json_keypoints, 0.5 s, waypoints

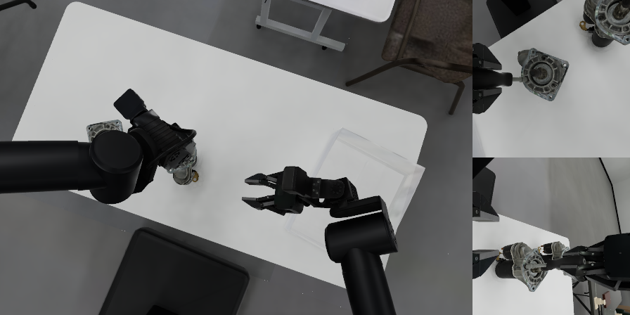R 452 -121 285, -26 82 -50, 96 21 -17, 35. L 474 54 299, -1 -8 -100, 91 -42 3, 23. Camera 430 -98 1156, 9 4 -99, 36 -93 0
{"right": {"points": [483.4, -220.0, 345.6, 425.4, -126.9, 289.9, 478.1, -115.6, 280.7]}, "left": {"points": [474.8, 63.5, 419.1, 493.4, 45.1, 300.0, 454.4, 63.3, 298.9]}}

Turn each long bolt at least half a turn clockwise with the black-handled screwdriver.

{"right": {"points": [483.4, -219.8, 345.5, 425.1, -126.7, 289.8, 478.1, -115.3, 280.5]}, "left": {"points": [478.2, 61.5, 415.2, 480.5, 47.6, 295.6, 466.8, 62.1, 295.3]}}
